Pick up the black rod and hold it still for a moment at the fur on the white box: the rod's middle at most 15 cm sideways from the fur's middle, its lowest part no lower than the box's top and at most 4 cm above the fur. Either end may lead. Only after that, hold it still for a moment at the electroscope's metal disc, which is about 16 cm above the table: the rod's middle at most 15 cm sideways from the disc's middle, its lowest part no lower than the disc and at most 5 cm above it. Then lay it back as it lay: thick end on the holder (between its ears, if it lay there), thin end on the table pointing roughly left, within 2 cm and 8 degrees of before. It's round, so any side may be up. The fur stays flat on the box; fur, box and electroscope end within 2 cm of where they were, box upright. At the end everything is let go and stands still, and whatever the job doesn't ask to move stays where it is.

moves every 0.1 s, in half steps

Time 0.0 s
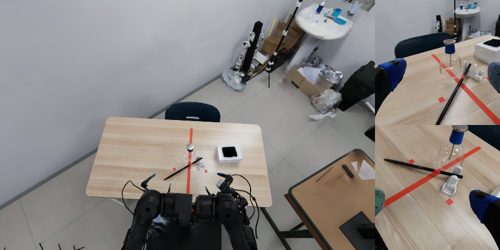C560 R538783325436539567569491572095e566744238 L469771323552490585585512449095e445742238

R493486518502492490495
R490474537501486480495
R476462553505478474492e565508559
R468466554505474470494e574504579
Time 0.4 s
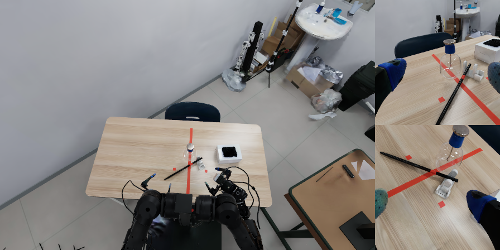C560 R536779332437549560560482578088e573746246 L469771323552490585585512449095e445742238

R462476550506474468491
R458484548506474468493
R454496542504474468492e541506604
R454500538504474468494e529504605
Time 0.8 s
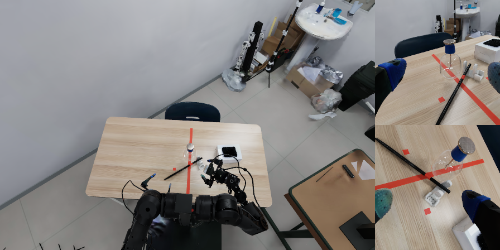C560 R527777341440563550539468586077e582749265 L469771323552490585585512449095e445742238

R455514528502474468492
R453518526505476470494
R455528522504476468491e480518581
R455530520503476470494e482510581
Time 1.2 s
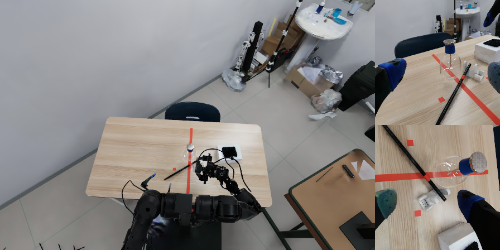C560 R519781345447573542517460590068e581752281 L469771323552490585585512449095e445742238

R461536518502476468492
R461538514502476468494
R462542510502476468491
R462544510502476468494
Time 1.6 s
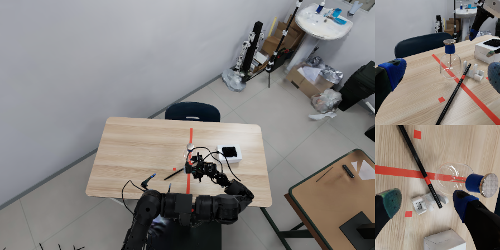C560 R510789348460584535490458590057e573754295 L469771323552490585585512449095e445742238

R466550508502476466492
R468552508502476466494
R482532505501486480500
R488528505501490484494
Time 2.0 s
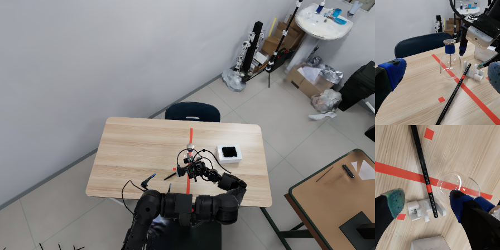C560 R504797349471590531470460587049e567753306 L469771323552490585585512449095e445742238

R488534505501488482494e478484537
R484536501499486482500e476484539
R490524504501490486500
R492520504502494490500
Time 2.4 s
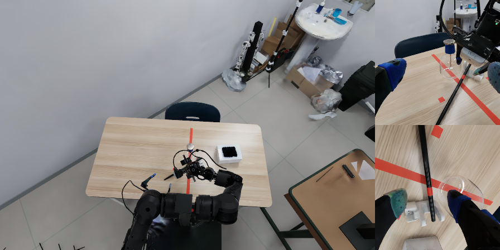C560 R502803349479593530459464584045e563751311 L469771323552490585585512449095e445742238

R494518502502496490500
R496518502500496492500
R496516502500494494500
R498514502502496494500
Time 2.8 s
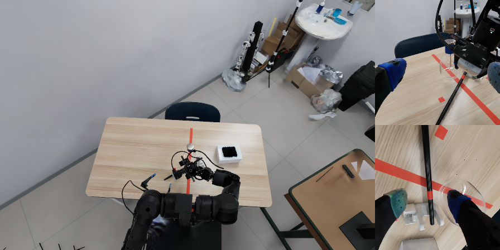C560 R501806349482594530455465582045e561752312 L469771323552490585585512449095e445742238

R496514502500496492500
R496512500500496494500
R500506504
hold
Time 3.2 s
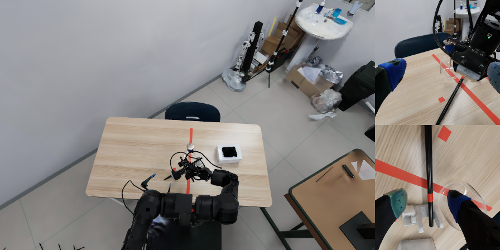C560 R500808349484594530452467581045e559752313 L469771323552490585585512449095e445742238

hold
hold
R501520512500500500485
R501542520500500500485
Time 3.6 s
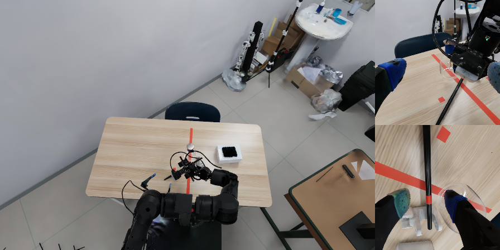C560 R500811351484594530451466581035e558752313 L469771323552490585585512449095e445742238

R507554522500500498492
R507552520
R505540514
R505532512e481516489
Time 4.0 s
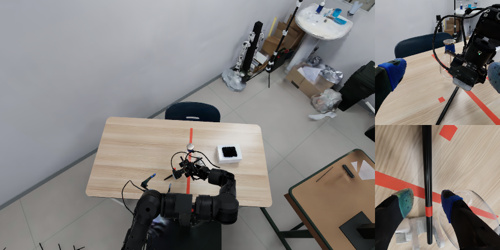C560 R501819355484594531450466580031e555752313 L469771323552490585585512449095e445742238

R502528510e483518487
R500528502
R500522502
R500518502
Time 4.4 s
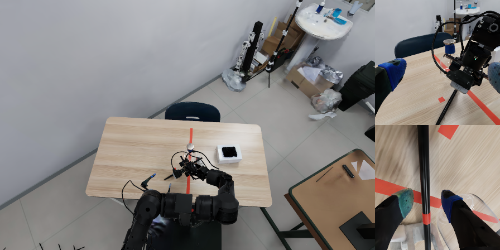C560 R501823356484594530451466580031e552754313 L469771323552490585585512449095e445742238

R502514502
R500514502e489512488
R500514502e487514487
R500518496
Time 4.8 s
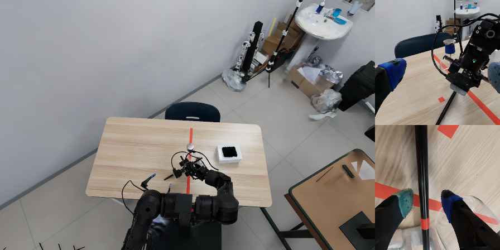C560 R501826358485594531450466580031e550755311 L469771323552490585585512449095e445742238

R502512498496502500470
R500506498498502500470
R498502498498500500484
R498502496498500500491
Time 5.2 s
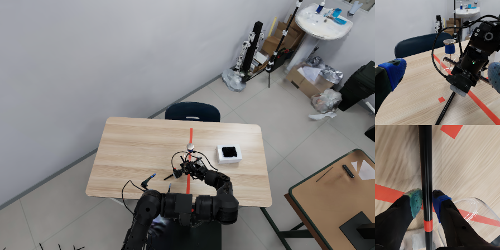C560 R501827357485594530450467580011e550756311 L469771323552490585585512449095e445742238

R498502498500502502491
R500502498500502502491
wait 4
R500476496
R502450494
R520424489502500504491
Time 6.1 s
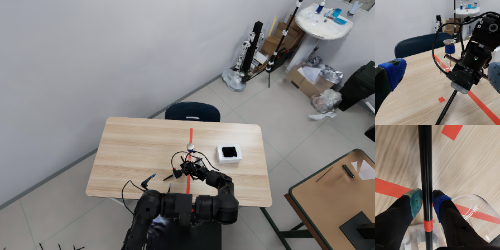C560 R502822355484595528453468582009e554755311 L469771323552490585585512449095e445742238

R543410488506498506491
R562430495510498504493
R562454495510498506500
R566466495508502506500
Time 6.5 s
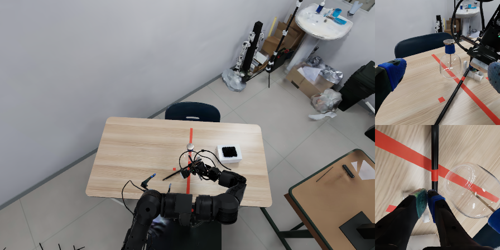C560 R514810353481593532454463581000e569749309 L469771323552490585585512449095e445742238

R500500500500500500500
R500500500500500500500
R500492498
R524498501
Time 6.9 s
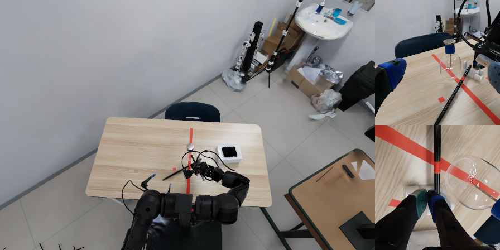C560 R516809353480592533455462581000e572748308 L469771323552490585585512449095e445742238

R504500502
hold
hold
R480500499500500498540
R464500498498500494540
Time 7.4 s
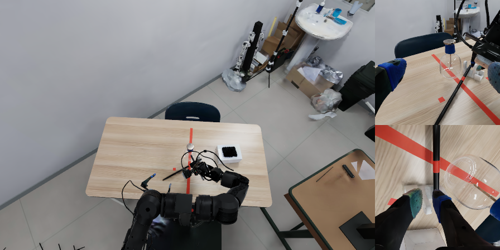C560 R514809353482593533454462581021e570749308 L469771323552490585585512449095e445742238

R456502494496500496533
R472502499498500498514
R482504501498502496500
R486506503
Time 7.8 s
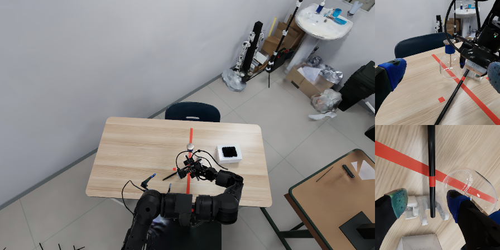C560 R507810352484594531454465582044e564751310 L469771323552490585585512449095e445742238

R482506503
R488506503
R490506502500500496500
R488506503
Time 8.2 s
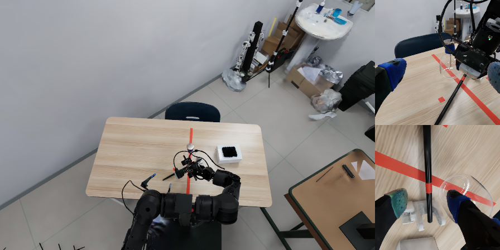C560 R504811352484594531454465582044e561752311 L469771323552490585585512449095e445742238

R488506503498500496500
R494504502
hold
R502498504
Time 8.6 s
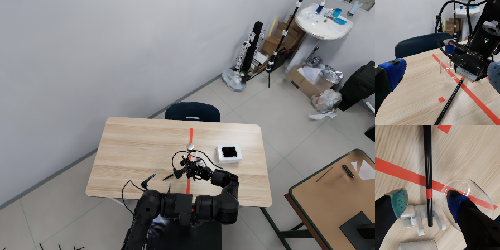C560 R503812352485594530454467582044e559752312 L469771323552490585585512449095e445742238

R502498504
R502498504
hold
hold
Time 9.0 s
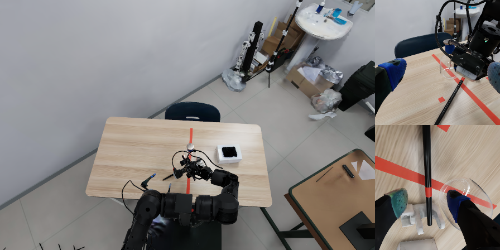C560 R503811352486594530454467582044e559752312 L469771323552490585585512449095e445742238

hold
hold
R502526510500500500486
R505546516500500500486
R509538512500502498492
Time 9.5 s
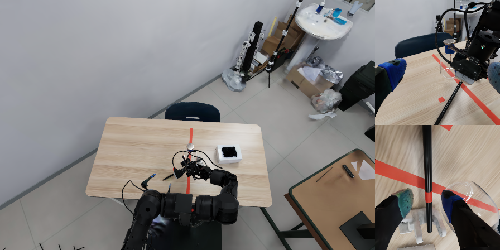C560 R504817354486594530453467582031e557752313 L469771323552490585585512449095e445742238

R504532510
R498532510
R502532510e483514489
R502526508e485516487
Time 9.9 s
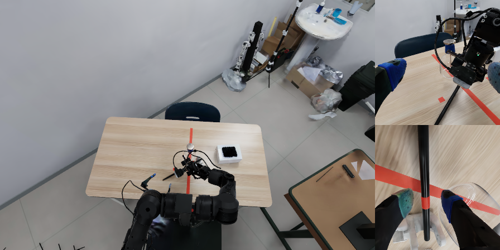C560 R504822357487594532453466581031e555753313 L469771323552490585585512449095e445742238

R498524498
R498516498
R500514500
R500514502
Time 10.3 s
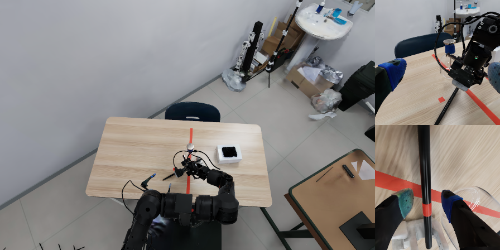C560 R504825358487594531453467582031e553754312 L469771323552490585585512449095e445742238

R500516502
R500516502e489512488
R498510500500500502470e491512488
R498508492496502504470
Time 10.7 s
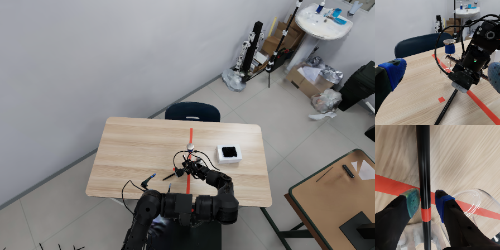C560 R504827359487594531453466581014e551756311 L469771323552490585585512449095e445742238

R498504494498500502484
R500502496498500500491
R500502496498500500491
R500502496498500500491
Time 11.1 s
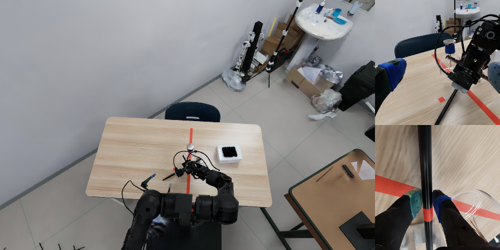C560 R504827359487594531453466581011e552756311 L469771323552490585585512449095e445742238

R500502496
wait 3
R500478498
R500454496
R514426493504500504491
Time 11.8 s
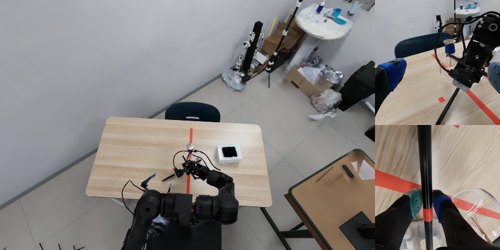C560 R505822356486595528454469583011e555755311 L469771323552490585585512449095e445742238

R538412492508498504491
R558430497508496504491
R560454495506492506491
R564466495506494506491
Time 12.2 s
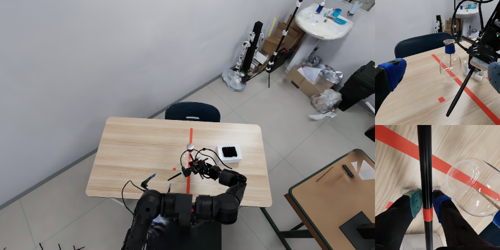C560 R516811354482594530454465581011e570748309 L469771323552490585585512449095e445742238

R564470503506494506491
R566474509506494508491
R569476515508496508491
R571480517508496506491
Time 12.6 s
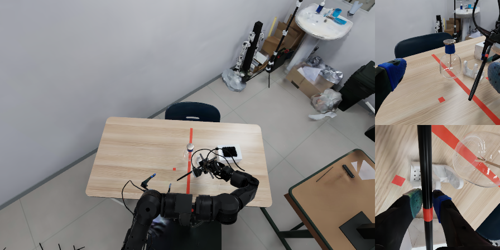C560 R530808355476592532452460579011e581741304 L469771323552490585585512449095e445742238

R569482521506496506491e535478468
R569482523506498506491e529482469
R571486529506500506491
R573492529504498506491
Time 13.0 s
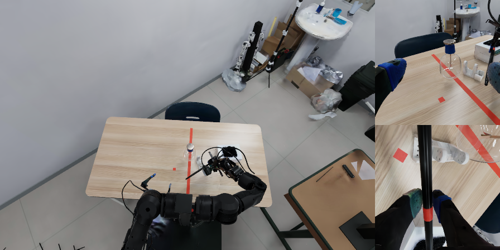C560 R542805358469589533452456575011e587736299 L469771323552490585585512449095e445742238

R572490535506500504491
R570492537e504498494
R560494535e498506498
R550494532
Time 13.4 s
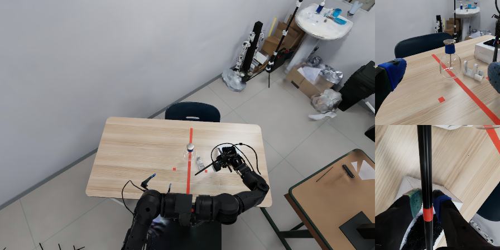C560 R555805364469589534452455575011e588735298 L469771323552490585585512449095e445742238

R537498524502500502491
R523496521
R519494523
R515496517
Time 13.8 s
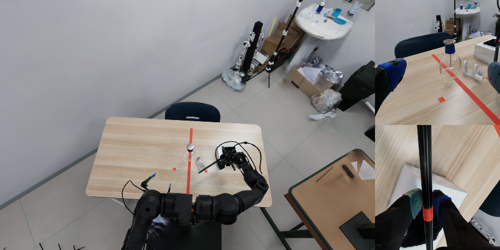C560 R560805367468588534453454575011e587735299 L469771323552490585585512449095e445742238

R513496517
R513496517e492512502
R511496516e492512502
R509494516
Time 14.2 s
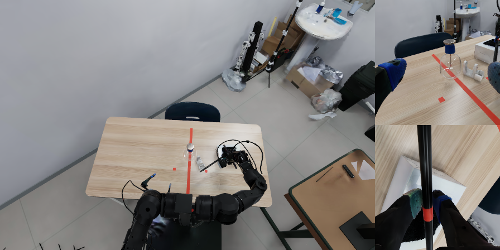C560 R563805369468588534452454575011e586736300 L469771323552490585585512449095e445742238

R511498512
R507496512
R503494512
R500492510
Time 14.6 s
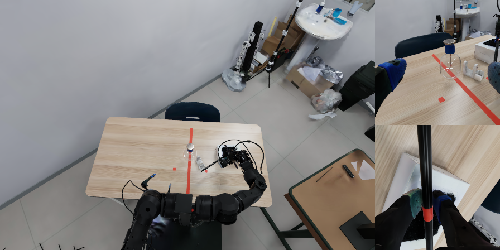C560 R564806369468589534453454575011e586736301 L469771323552490585585512449095e445742238

R498492508
R498492508
R498494508
R498496506
R498498504
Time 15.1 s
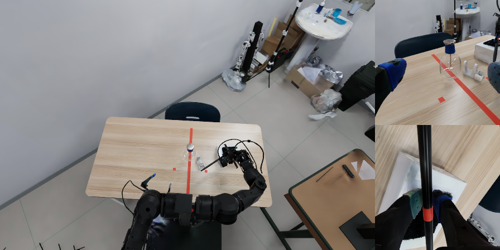C560 R564805370468588535452453575011e585736301 L469771323552490585585512449095e445742238

R500498502
hold
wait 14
R488480511502502502491
R479460523506504504491
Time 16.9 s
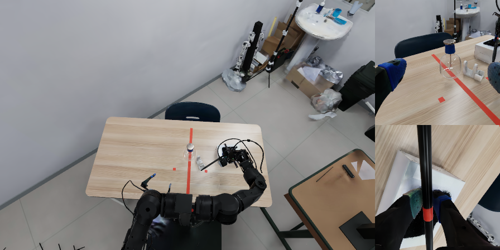C560 R564804371469588535452454575011e585736301 L469771323552490585585512449095e445742238

R460440540512506507491
R450430552519510511491
R443434559523510513491
R437440561523510515491
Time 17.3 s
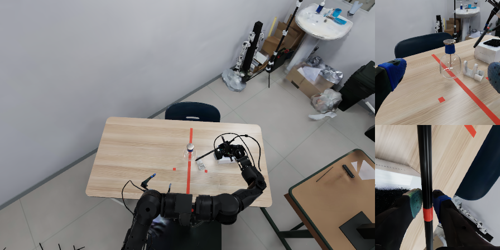C560 R555791382466580549462441571011e584736303 L469771323552490585585512449095e445742238

R442458553519508513491
R456472542512504507491
R467484532508504506491e485496523
R475484529508506506491e491492520
